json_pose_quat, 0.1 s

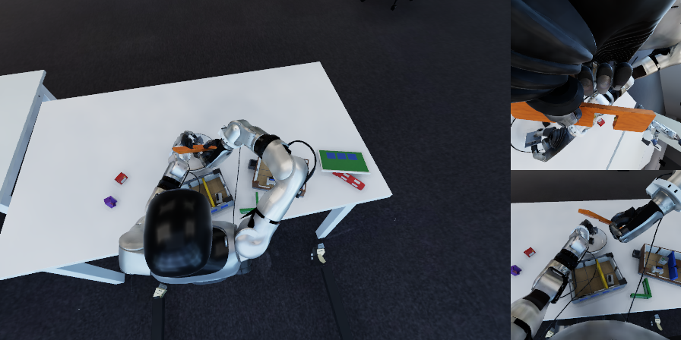R 306 -25 218, 67 69 -27, 60 -29 75, 7, tips -9 -86 129, -10 -106 128, 0 -81 80, 14 -82 76, 29 -85 72. L 462 25 63, 36 -66 -66, 90 44 6, 13, tips -4 80 131, -8 106 130, 0 80 79, 14 84 74, 31 84 74. Camera -142 -125 831, 50 -6 -87, -14 -99 0
{"right": {"position": [0.306, -0.025, 0.218], "rotation": [0.026, 0.529, 0.594, 0.606], "gripper": 0.007, "thumb": [-0.009, -0.086, 0.129], "index": [-0.010, -0.106, 0.128], "middle": [0.000, -0.081, 0.080], "ring": [0.014, -0.082, 0.076], "little": [0.029, -0.085, 0.072]}, "left": {"position": [0.462, 0.025, 0.063], "rotation": [0.364, 0.494, 0.765, -0.196], "gripper": 0.013, "thumb": [-0.004, 0.080, 0.131], "index": [-0.008, 0.106, 0.130], "middle": [0.000, 0.080, 0.079], "ring": [0.014, 0.084, 0.074], "little": [0.031, 0.084, 0.074]}}

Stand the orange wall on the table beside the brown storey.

{"right": {"gripper": 0.000, "thumb": [-0.009, -0.086, 0.130], "index": [-0.010, -0.107, 0.128]}, "left": {"position": [0.462, 0.027, 0.055], "rotation": [0.368, 0.490, 0.766, -0.194], "gripper": 0.000, "thumb": [-0.004, 0.079, 0.131], "index": [-0.008, 0.105, 0.129]}}
